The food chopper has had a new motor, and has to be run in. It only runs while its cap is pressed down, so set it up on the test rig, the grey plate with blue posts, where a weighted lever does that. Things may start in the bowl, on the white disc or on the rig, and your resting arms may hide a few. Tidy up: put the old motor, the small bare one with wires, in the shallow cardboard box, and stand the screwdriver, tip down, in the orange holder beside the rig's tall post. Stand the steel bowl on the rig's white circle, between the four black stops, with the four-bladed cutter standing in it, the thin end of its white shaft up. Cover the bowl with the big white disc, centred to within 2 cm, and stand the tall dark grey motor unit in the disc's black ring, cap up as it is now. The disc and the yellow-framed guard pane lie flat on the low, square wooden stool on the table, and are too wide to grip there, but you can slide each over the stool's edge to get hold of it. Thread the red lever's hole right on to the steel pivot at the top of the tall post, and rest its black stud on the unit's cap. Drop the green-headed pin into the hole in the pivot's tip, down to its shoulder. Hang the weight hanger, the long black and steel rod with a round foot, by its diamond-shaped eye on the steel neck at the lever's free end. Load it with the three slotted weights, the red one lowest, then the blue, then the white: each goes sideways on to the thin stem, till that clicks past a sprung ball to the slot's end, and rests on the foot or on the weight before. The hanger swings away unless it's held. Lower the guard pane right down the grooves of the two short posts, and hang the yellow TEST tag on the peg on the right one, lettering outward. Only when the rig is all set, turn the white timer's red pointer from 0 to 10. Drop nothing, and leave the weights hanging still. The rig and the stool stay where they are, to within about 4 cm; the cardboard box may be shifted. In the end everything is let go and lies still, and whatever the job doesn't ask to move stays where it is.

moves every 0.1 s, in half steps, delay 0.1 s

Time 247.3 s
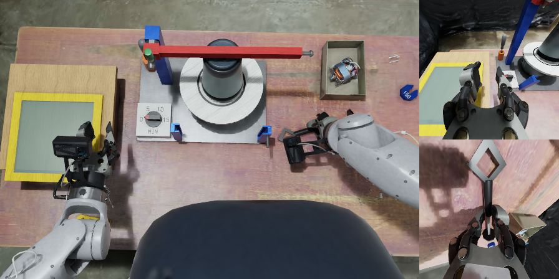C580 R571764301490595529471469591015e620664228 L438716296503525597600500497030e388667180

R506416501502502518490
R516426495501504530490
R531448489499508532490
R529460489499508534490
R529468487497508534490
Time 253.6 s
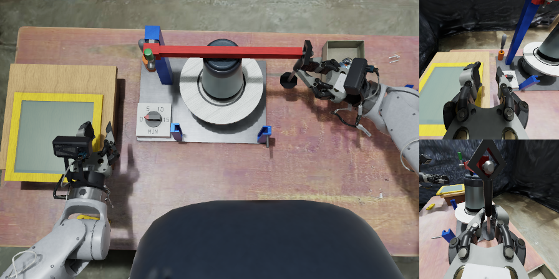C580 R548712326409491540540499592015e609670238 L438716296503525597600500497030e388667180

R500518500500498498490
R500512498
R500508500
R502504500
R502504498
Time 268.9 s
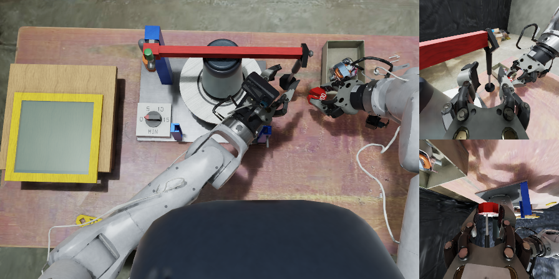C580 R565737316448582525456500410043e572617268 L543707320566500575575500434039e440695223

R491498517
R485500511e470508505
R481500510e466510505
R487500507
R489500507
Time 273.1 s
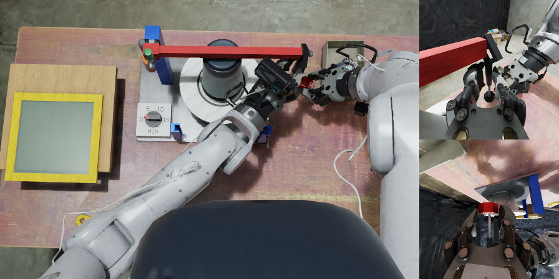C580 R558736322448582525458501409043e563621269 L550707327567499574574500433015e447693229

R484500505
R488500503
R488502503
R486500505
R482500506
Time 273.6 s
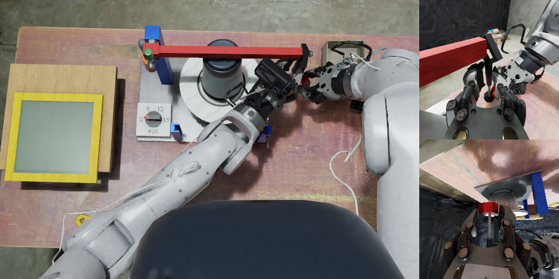C580 R555736324449582525458502409043e561620269 L550707327567499574574500433015e447693229

R482502504
R484502503
R484502503
R484502505
R482502506
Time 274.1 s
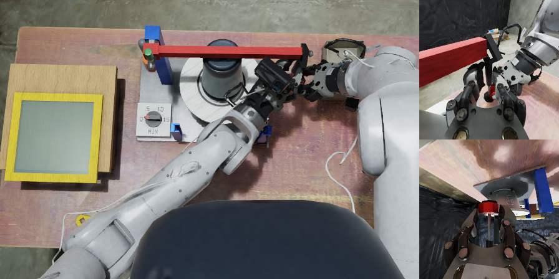C580 R552736325449582525458502409043e560620269 L549707328567499574574500433015e447693229

R483502508
R483502508
R481502508e508498499
R479504508e508498499 L504500498
R487500507
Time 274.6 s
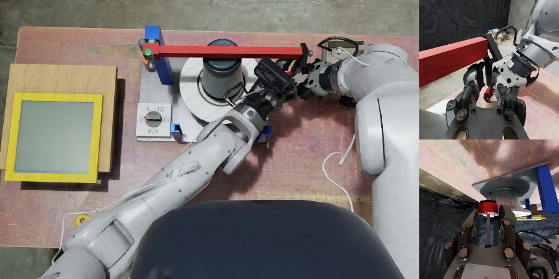C580 R549737326449583524459501409043e559621269 L549707328567499575575500433015e447693229

R496502504
R496502502
R496502502
R496502500
R496500500
R496500500
R496500500
R496500500
R496500500
R496500500
R496500500
R496500500502500500514
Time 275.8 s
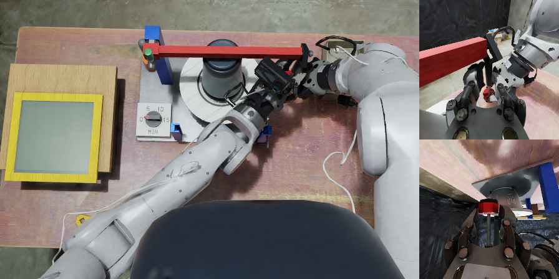C580 R548737327449582525459502409043e560621269 L549707328567500575575500433015e447693229

R496500500500500500514
R496500500500500500512
R504502498 L494502504
R504502498 L494502504
R504504496 L494500504
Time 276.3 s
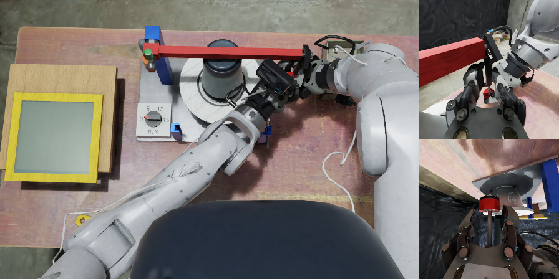C580 R547737327449582526458502409056e560621269 L550707327567500574574500433015e447693229

R504504496 L494500504
R504504496 L494500504
R504504496 L494500504
R504504496 L494500504
R504504496 L496500502
R504504496
R504502498
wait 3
R527502486
R554502473
R558500475
R561500485500514500508
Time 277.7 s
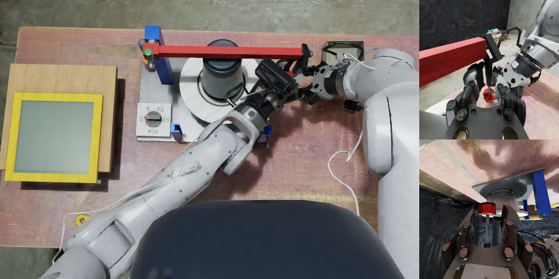C580 R553737323449582525459502409056e562620269 L550707327567500574574500433015e447693229

R567502488500524500508
R551502492500518500500
R542504500500524502500
R545504508502534502500
R552508502500538500500
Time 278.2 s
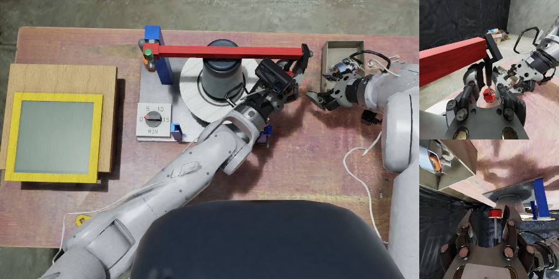C580 R567739322455582534443502418063e568619269 L550707327567500574574500433015e447693229

R550506504500538502500
R549506504500538502500
R549506504500538502500
R547506504500538502500
R549506504502538502500
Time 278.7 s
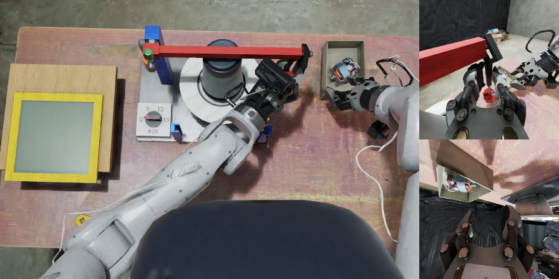C580 R580741323469582548418502443063e573619268 L550707327567500574574500433015e447693229

R549506504502538502500e534494493
R548508502500538502500e534496493
R549506506500538502500
R549506504500538502500
R547506504502538502500
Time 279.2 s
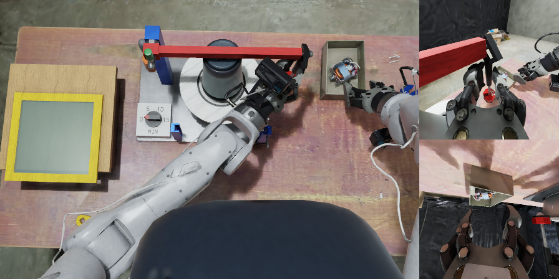C580 R594743323487582556403502475063e579618267 L550707327567500574574500433015e447693229

R547506504502538502500
R547508504500538502500
R549510504500538502500
R549508506502536502500
R549508506502536502500
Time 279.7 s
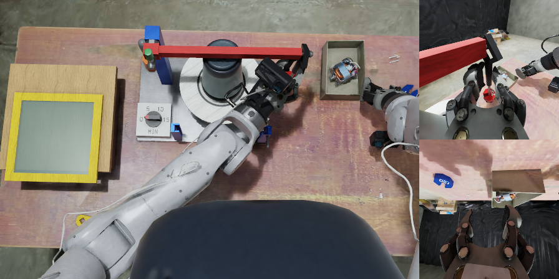C580 R607745324507582557400501509063e584619266 L550707327567500574574500433015e447693229

R549508506500538502500
R547508506500538502500
R547506508502538500500
R549508506502538500500e529516491
R549508506502536502500e529518489
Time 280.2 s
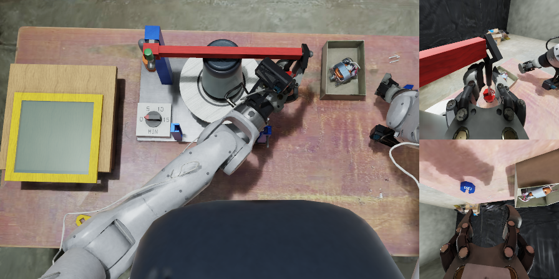C580 R620747325526582551410502543063e588622265 L550707327567500574574500433015e447693229

R551508506502538504500
R545506506502534502500
R537506507502528502500
R531506505502524500500
R518502504502514500500
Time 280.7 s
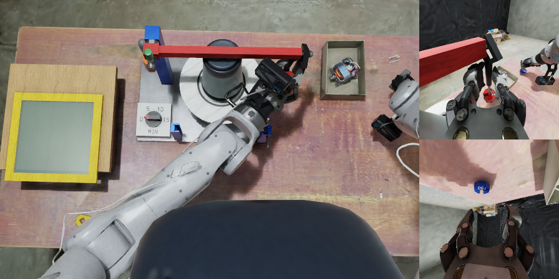C580 R631749325539582542426501567063e593627264 L550707327567500574574500433015e447693229

R512502503500510502500
R516502503500514502500
R516502505502512500500
R514502503502510500500
R516502501500512500500
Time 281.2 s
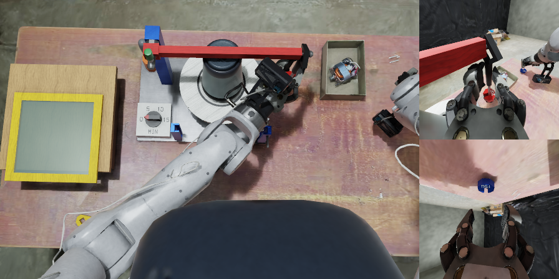C580 R635750326543582538434500575063e593630264 L550707327567500574574500433015e447693229

R516502503500512500500
R512500505502510500500
R506500501502506502500
hold
hold
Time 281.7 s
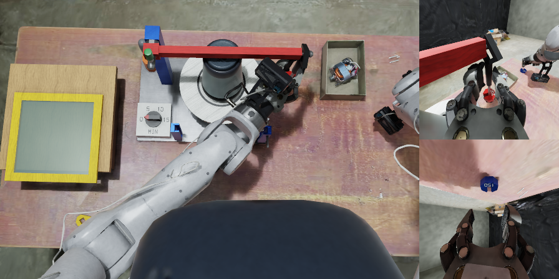C580 R638750325546582535439500579063e594632263 L550707327567500574574500433015e447693229

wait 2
R500524504
R501542506
R498550500
R496530500
R496524500
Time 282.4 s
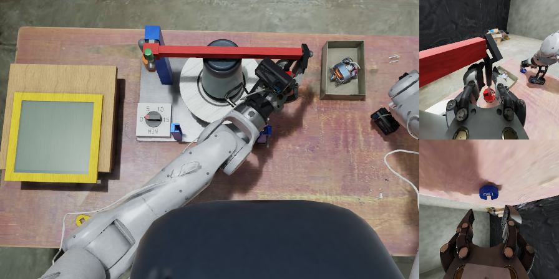C580 R638757326546582535440500580063e593639263 L550707327567500574574500433015e447693229

R498522502
R496524500
R496518502
R496516502
R498514500
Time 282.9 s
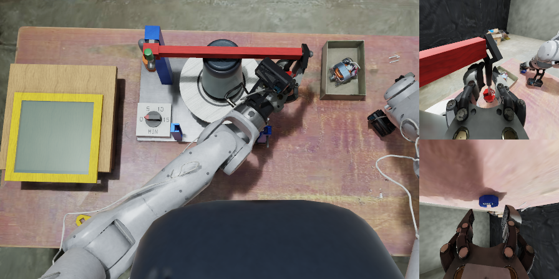C580 R638762326546582535440500580063e592644263 L550707327567500574574500433015e447693229

R498516500
R496516500
R496514500
R496508500500500500460
R498504502500500500460
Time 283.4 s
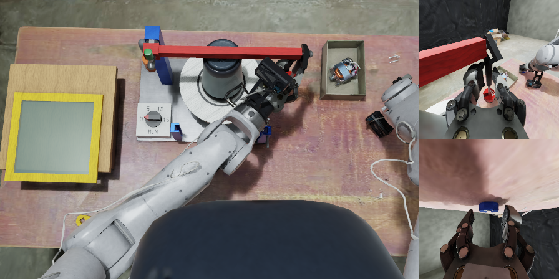C580 R638765326546582535440500580057e592648262 L550707327567500574574500433015e447693229

R498500502500500500460
R498500500500500498460
R498500500500500498460
R496502500500498500460
hold
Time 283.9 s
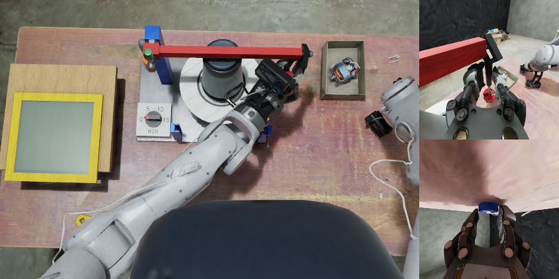C580 R638765326546582535440500580042e592648262 L550707327567500574574500433015e447693229

hold
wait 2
R500464498500496500490
R500428498500490500490
R509434509502478498490
R507464509502468498490
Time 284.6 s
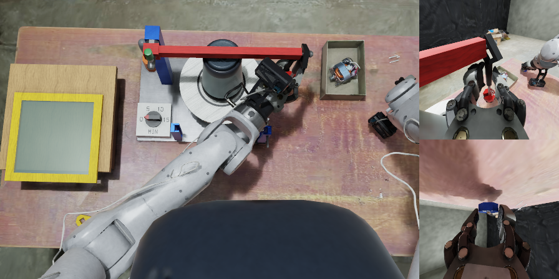C580 R637758326543582538434499575042e593640263 L550707327567500574574500433015e447693229

R506490496498464498490
R508496497500464498490
R510496499500464498490
R510496497500464498490e521498490
R506496497500464498490e519500490
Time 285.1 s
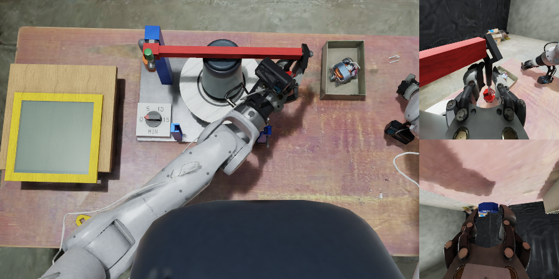C580 R636756327527582551412500547042e596635262 L550707327567500574574500433015e447693229

R504494500502466498490
R498492500502464498490
R496490500502464498490
R490488501502464498490
R484488501502464498490
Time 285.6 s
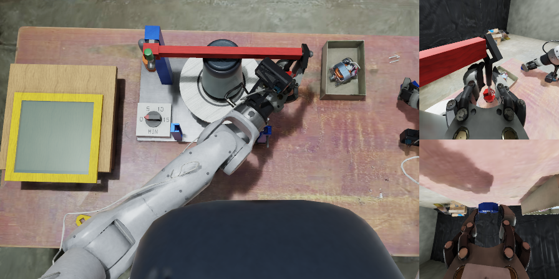C580 R633755326508582557401499515042e598636261 L550707327567500574574500433015e447693229

R472484502500462496490
R464482503502462496490
R450476504502462498490
R442476499500462500490
R436472503502464500490e485472507
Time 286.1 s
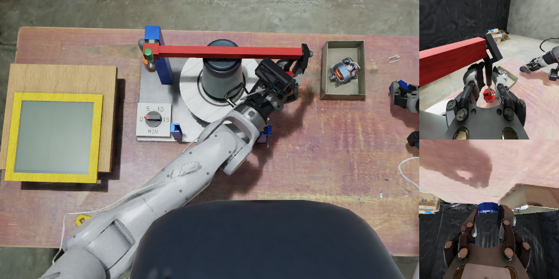C580 R622751325488582556402500479042e595634263 L550707327567500574574500433015e447693229

R434472502502464498490e485470507
R456478506502478500490
R454478506502478500490
R444474501502468498490
R456478504502478500490
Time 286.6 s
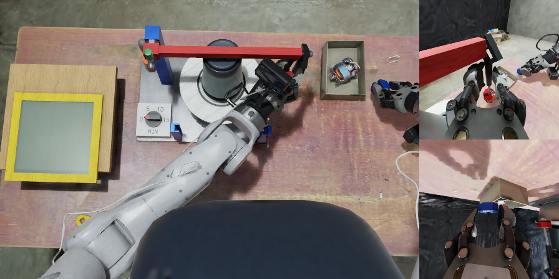C580 R608746324473582551412501453042e591629264 L550707327567500574574500433015e447693229

R456478506502478500490
R442478499502468500490
R454480506502476500490
R456478504502478498490
R442474499502468498490
